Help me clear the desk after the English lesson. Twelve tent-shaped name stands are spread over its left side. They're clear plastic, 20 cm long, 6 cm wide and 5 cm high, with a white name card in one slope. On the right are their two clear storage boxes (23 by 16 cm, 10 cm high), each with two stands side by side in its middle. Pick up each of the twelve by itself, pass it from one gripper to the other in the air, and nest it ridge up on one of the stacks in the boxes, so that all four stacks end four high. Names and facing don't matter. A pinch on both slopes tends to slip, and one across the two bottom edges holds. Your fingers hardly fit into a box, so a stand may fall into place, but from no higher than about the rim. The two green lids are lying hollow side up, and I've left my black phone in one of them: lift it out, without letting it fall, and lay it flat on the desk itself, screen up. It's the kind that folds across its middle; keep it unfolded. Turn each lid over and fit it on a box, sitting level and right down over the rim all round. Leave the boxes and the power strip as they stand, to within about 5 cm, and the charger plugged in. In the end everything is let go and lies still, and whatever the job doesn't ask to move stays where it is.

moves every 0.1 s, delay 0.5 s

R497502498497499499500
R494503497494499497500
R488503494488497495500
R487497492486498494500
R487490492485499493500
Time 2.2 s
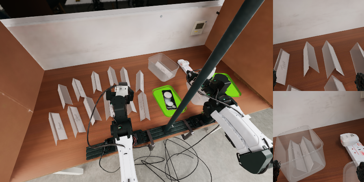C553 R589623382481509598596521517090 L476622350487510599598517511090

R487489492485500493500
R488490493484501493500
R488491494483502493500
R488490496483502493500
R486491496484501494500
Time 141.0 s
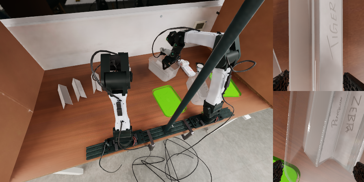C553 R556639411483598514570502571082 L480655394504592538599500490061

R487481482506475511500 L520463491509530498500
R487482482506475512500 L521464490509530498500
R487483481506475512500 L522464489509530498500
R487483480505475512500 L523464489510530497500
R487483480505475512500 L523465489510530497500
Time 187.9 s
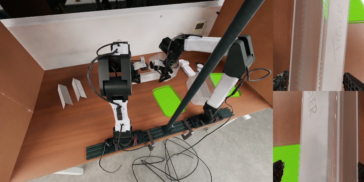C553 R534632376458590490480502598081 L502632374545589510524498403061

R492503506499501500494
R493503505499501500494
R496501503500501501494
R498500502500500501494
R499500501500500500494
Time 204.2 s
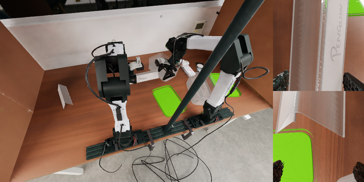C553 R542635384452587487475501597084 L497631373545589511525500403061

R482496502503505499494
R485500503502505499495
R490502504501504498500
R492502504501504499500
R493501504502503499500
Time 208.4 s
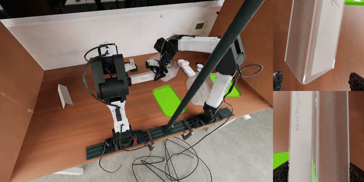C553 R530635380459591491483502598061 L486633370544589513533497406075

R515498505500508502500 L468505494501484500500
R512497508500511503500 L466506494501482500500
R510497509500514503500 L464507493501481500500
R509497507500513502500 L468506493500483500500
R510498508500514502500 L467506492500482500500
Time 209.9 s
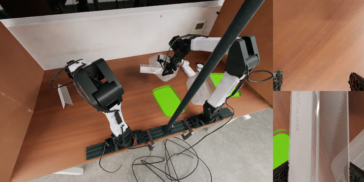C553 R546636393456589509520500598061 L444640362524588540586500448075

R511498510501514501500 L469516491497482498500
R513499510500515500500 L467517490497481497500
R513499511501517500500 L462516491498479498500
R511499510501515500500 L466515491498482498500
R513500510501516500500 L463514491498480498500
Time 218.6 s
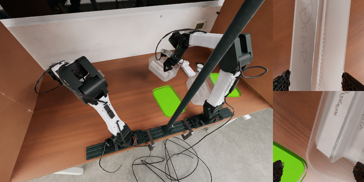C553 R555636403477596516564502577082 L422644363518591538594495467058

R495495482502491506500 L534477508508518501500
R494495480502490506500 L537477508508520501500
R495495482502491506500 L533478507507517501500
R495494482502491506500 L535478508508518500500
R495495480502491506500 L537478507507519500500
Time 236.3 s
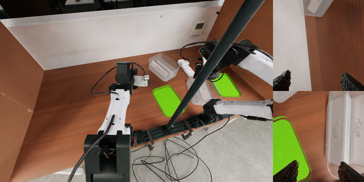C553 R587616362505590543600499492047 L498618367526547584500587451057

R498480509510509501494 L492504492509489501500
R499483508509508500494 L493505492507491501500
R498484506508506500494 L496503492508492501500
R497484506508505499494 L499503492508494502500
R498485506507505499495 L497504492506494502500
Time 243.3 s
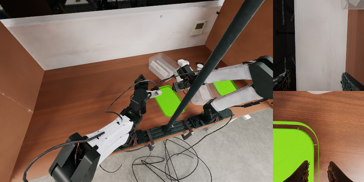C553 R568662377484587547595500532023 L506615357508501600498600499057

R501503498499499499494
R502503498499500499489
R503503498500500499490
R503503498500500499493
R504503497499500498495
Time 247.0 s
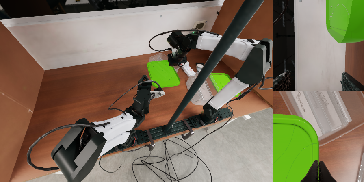C553 R556621397501590544599495509001 L512617358510502599498600498057

R482483515506506505500 L509488508
R483482513506505505500 L508488507
R484482511505504504500 L508488506
R484483511505503505500 L508488506
R483483511505503505500 L508488507
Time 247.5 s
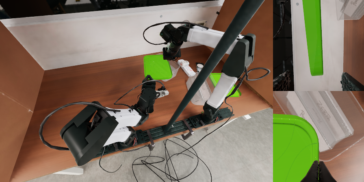C553 R551618405505589545600495498001 L517618360510503599497600497057

R484484510505503504500 L508488507
R486484508505503504500 L507488506
R488485505505502504500 L505488505
R489484503506501505500 L503488505
R489484503506501505500 L503488505
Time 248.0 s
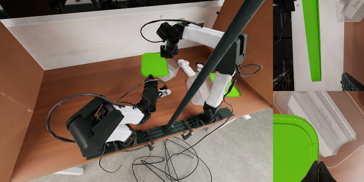C553 R548617409508589545600495493001 L519618361509503600497600497057

R489484503505500505500 L503488505
R489484503505500505500 L502492504
R490485503505500504500 L501496502
R493490502504500503500
R497493502503501502500
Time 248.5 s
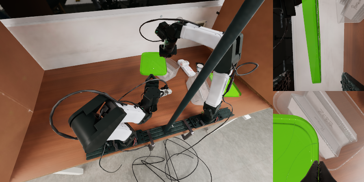C553 R547617411509589544599495491001 L520618361509503600497600498057

R499495501
R500496501
R500496500
R500497500
R500497500
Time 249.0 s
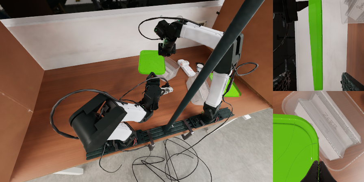C553 R544615411506588547600498491002 L521615362508501600497600499057

R500497500
R500497500
R500498500
hold
hold
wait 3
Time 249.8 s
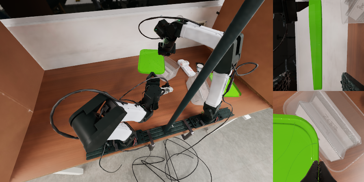C553 R544614412506587548599499490002 L521615362508501600497600499057

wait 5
L500499506499500499500
L501498512499500498500
L502498516499500497500
L501500517
L501501515
L502500513499501498500
L502501509
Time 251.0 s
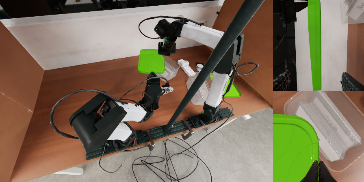C553 R544614412506587549599499490002 L521614363508501600497600499057

L502500508
L501502509
L501503510
L501502510
L501501507500502498483
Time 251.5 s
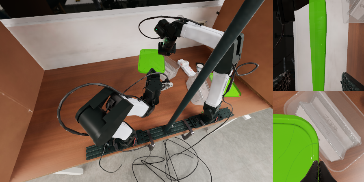C553 R544614412506587549599499490002 L522614369506502600499600498057

L501499504501502498483
L500499503501502498492
L500500502
L500500502
hold
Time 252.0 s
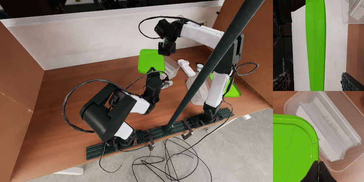C553 R544614412506587549599499490002 L522614372506503600498600497053

L500501501500501499486
L500501501500500499486
L500501500500500499493
hold
hold
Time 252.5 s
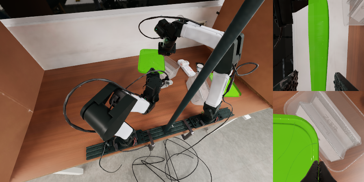C553 R544614412506587549599499490002 L522614372507503600499600497041

hold
L499500500500500500473
L499500500500500500473
L499500500500500500487
L499500500500500500487
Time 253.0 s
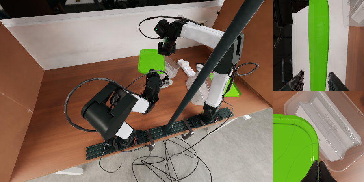C553 R544614412506587549599499490001 L522614373508502600500600497027

L499500500500500500487
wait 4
R500501499499499500524
R500501499499499500524
R500501499499499500514
L504500498
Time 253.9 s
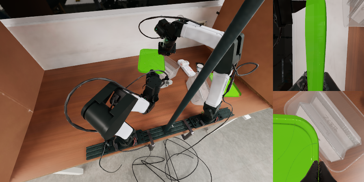C553 R544613412506587549599499490002 L522614373508503600501600497014

L504500498
L503500498
R500492499 L502500499
R500482499 L502500499
R500468496500500501520
R499463496502501501520
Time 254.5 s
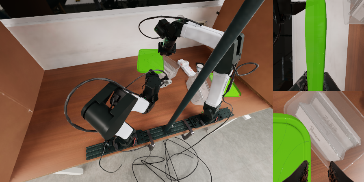C553 R544613412506587549599499490024 L521614373506503600501600497014

R499468495502501501510
R496483499
R497490497 L499500499500499496490
R500493494 L499500499499499492490
R500490492 L499500499499499489490
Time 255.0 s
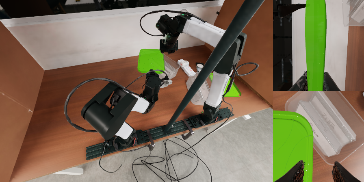C553 R546607409506588547600499491039 L522614373508503600501600497014

R500488494 L499500500499499489490
R501486495503502501500 L499502500499499491490
R501485496504502501500 L499502500499499493490
R502484495504502501500 L499502500499499493490
R502484496504503501500 L499502500499499493490
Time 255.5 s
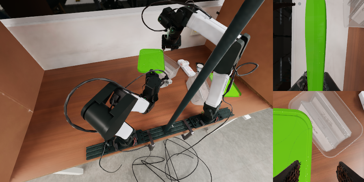C553 R546600406505588547600498492044 L522614373508502600505600497014

R503484496504503501500 L499503500499499493490
R502486499504503501500 L499502500499499495490
R502488501504503501500 L499503500497499475490
R502490502504503500500 L499502500496499455490
R502491502504502500500 L499502500495498438490
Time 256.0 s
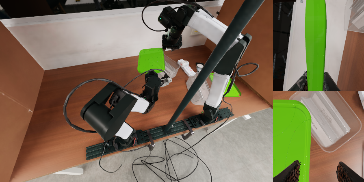C553 R546598402505589546600498493044 L522614373508502600516599497014

R502491502504502500500 L499502500495498429490
R502491503504502500500 L499502500494498425490
R502492503503502500500 L499502500494499423490
R502495502 L499502500494499422490
R501498501 L499502500494498422490
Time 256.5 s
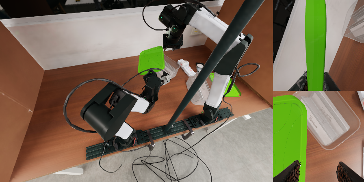C553 R546597401505589546600499492044 L522613373508502600543590495014

L499503500494498421490
L499503500494498421490
R499502500 L499503500494498422490
R499503500 L499503500494498422490
R499502500 L499503500494499422490
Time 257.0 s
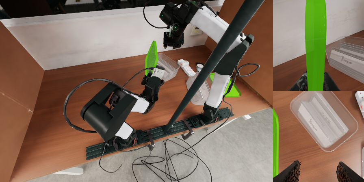C553 R547594402505587548600499491044 L522613373508502600598519492014

R499502500 L499503500494499422490
R499502501 L499503500495499432490
R499502501 L499503500495498443490
R499503501 L499503500497499463490
R499503501 L499503500498499479490
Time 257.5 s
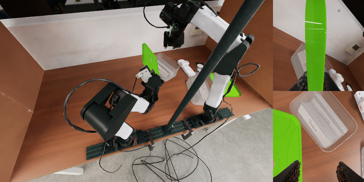C553 R547594402505587549600499490044 L522612373508502600571430496014

R499503501 L499503500499499491490
R499503501 L499503500499499496490
R499503501 L499504500
R499503501 L499504500
R499503500 L499504500
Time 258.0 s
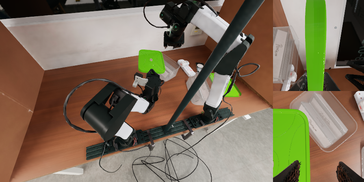C553 R547593402505587549600499490044 L521612373508502600505400502014

R499502500 L500504500
L500504500
L500504500
L499503500
hold
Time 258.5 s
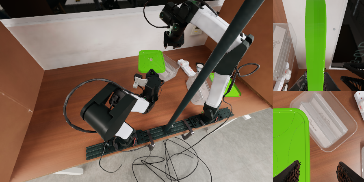C553 R547594402505587549600499490044 L521612373508502600498400502014

hold
hold
hold
R497506500498499500500
R494513501495499500500
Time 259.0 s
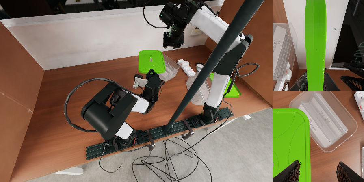C553 R547594402506587548600499490044 L521612373507502600498400502014

R489525502489498500500
R486532503486497500500
R488525502488498501500
R493521502492498501500
R497516502495499502500
R499516503496499501500
R502516502496500500500
R503515502
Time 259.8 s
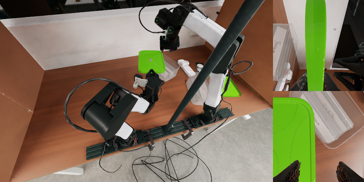C553 R543602402506592539600496493044 L521612373507502600499400502014

R504516502
R506515502
R507512501
R507509501
R507504501
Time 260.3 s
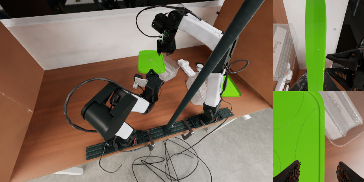C553 R540607402504594534600498495044 L521612373507502600499400502014

R507498501500500501494
R508496500501500501494 L501497500
R508496501501500502491 L501496500
R508496501501501502494 L500497500
R508495500 L500496500
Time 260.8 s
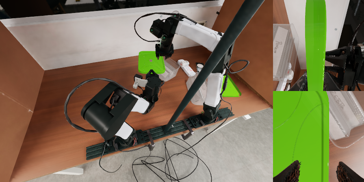C553 R539614402506595532600496495044 L521613373507503600500400503014

R507494500 L500496500
R503495499 L500496500
R501496499 L500497500
R500499500500500500494 L500497500
R500501500500500500494 L500497500
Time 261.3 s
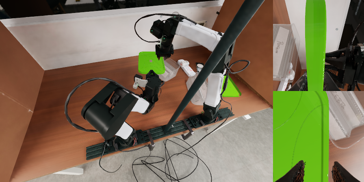C553 R540615402505595532600496495033 L521614373507504600500400504014

R500502501500500500488 L500498500
R500503500500500500488 L500498500
R500503500500500500488 L500498500
R500502500500500500491 L500498500
R500500500500500500493 L500498500
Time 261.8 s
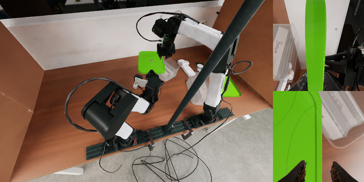C553 R541613402505595532600497494029 L521613373507503600500400503014

R500500500500500500495 L501498500
R500500500500500500495 L501498500
R500500500500500500495
R500500500500500500495
R500500500500500500504
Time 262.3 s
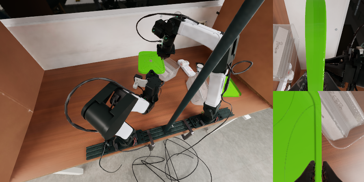C553 R541614402504595532600497494009 L521613373507503600500400503014

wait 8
L500499501500500500532
L500499501500500500532
L500500501500500500523
L500504501
L500505501
L500505501
L499505492
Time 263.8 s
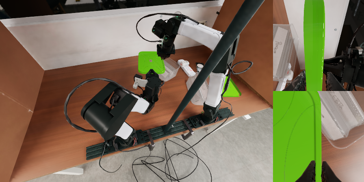C553 R541614402504595532600497495008 L521612373507502600499400502033

L499504483
R507501498 L497504469499499502511
R514503495 L492508459498498502511
R518502494501500499500 L488512458497497503505
R526500490 L487512473497496503500
R533500487503500500500 L487513488498495503500
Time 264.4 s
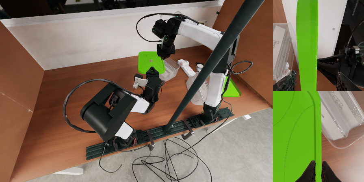C553 R541614402504595532600497495008 L522611372508501600498400501045

R540502485503500499500 L490516496497496504500
R540502486503500499500 L492517497497497504500
R540504486503499498500 L494516497497498504500
R540505486502499498500 L495516497497499504500
R531504489502499497500 L497512498498499503500
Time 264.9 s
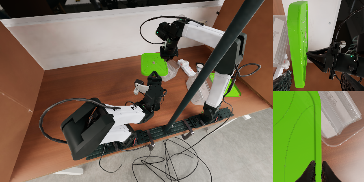C553 R548617400505595532600497494008 L523608359510499599496400500055

R530504490502498498500 L498507499
R532506489502498498500 L499504499
R539507486501499497500
R529504490
R528505490501498499500
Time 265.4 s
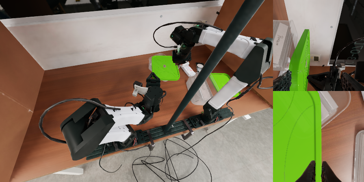C553 R565618393506593535600497491008 L521611358507501600498400501055

R530508489501497499500
R536509485501497499500
R526506488500497499500
R525506488500496499500
R527509488500496499500
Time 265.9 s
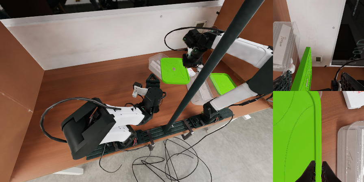C553 R579620388508592539599495490008 L520612358507502600499400502055

R534510485500496499500
R524507489500495500500
R523507489499494500500
R525509489499494500500
R530510487500495500500
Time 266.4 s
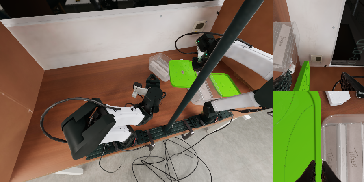C553 R594622383510591541599494487008 L520612358507502600499400502055

R521508490500494500500
R516507492500492501500
R513507494500492502500
R512506495500493502500
R508505496500493502500
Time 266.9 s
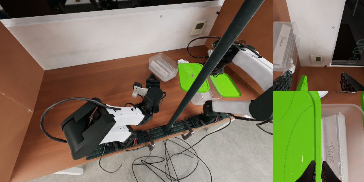C553 R609625377514589543598493484008 L520612358507502600499400502055

R505505498500493502500
R504505499500494502500
R502504500500495502500
R502504500500496502500
R502504500500496502500
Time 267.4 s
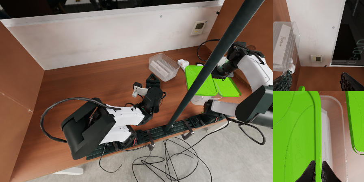C553 R619627373515589544598492484008 L520612358507502600499400502055

R503504499500496502500
R501503500501496503500
R498503502501496503500
R495502503501497503500
R494502503500497503500
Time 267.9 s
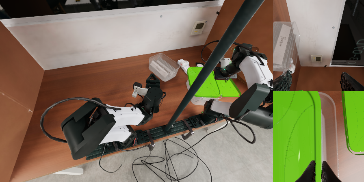C553 R623628371514589544599491486008 L520612358507502600499400502055

R495502502500498503500
R495502503500498503500
R496502502500498502500
R497502502
R498502501
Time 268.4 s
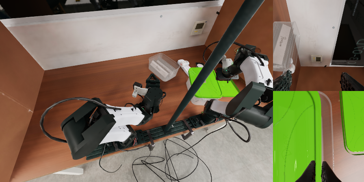C553 R625628370514588545599491487008 L520612358507502600499400502055

R499502501
hold
hold
hold
hold
